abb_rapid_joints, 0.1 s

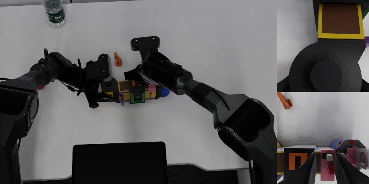R joints 44 113 -85 -20 53 48, 373 -44 114, 42 2 -91, 7 -100 2, 23. L joints -14 122 -71 -54 46 111, 370 79 28, 4 -61 -79, -100 -6 -1, 49. Camera -193 17 1144, 45 -2 -89, -5 -100 0
T_ROB_R: MoveAbsJ [43.6,113.3,-85.5,-20.3,52.7,47.6], vmax, fine, tool0;
T_ROB_R: g_MoveTo 22.9;
T_ROB_L: MoveAbsJ [-14.1,121.9,-71.3,-53.7,45.8,111.4], vmax, fine, tool0;
T_ROB_L: g_MoveTo 48.8;

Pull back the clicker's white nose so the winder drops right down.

T_ROB_R: MoveAbsJ [43.2,113.0,-84.9,-21.6,50.5,48.6], vmax, fine, tool0;
T_ROB_R: g_MoveTo 24.0;
T_ROB_L: g_MoveTo 36.8;
